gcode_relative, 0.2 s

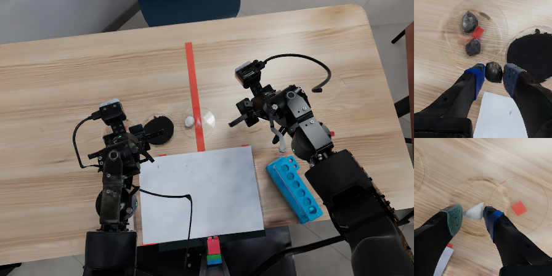R 392 -118 70, 37 18 -91, 45 -89 0, 21. L 343 177 67, 45 12 -89, 24 -97 -1, 19. Camera 150 15 748, 24 -3 -97, -11 -99 0

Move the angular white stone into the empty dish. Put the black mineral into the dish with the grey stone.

T1 G91 G1 X5.3 Y-24.0 Z-2.2 A-0.1 B0.6 C-2.4 S0.0
T2 G91 G1 X21.2 Y3.0 Z-5.5 A-0.3 B0.4 C-2.2 S0.0
